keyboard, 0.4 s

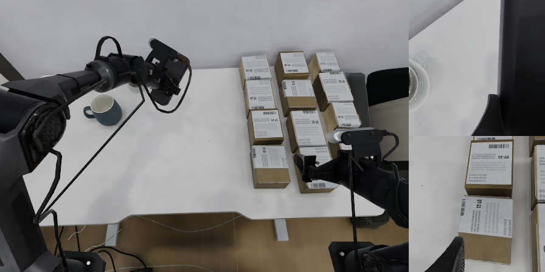R 243 519 227, -21 72 66, 98 15 15, 99. L -127 572 497, 22 82 53, 83 13 -54, 62. Camera 770, -2 88 48, 100 3 0

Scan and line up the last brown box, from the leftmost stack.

R> d18 r48 s23 i3 e1 l2 L> a39 f39 s2 k12 e4 j6 x17
